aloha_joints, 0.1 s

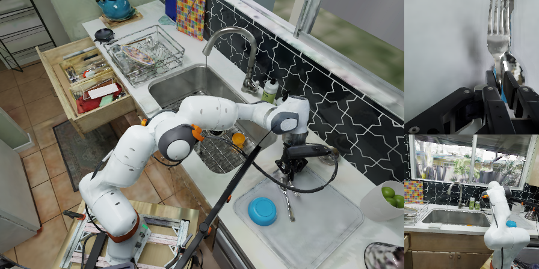R joints -37 44 -32 -73 -8 104 -76, 257 -657 297, -53 -13 -84, -27 96 2, 16. Camera -243 -364 1238, 58 9 -81, 16 -99 0
[-0.642, 0.775, -0.557, -1.278, -0.143, 1.822, -1.334, 0.18]

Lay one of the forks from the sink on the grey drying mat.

[-0.676, 0.822, -0.559, -1.249, -0.160, 1.872, -1.365, 0.00]
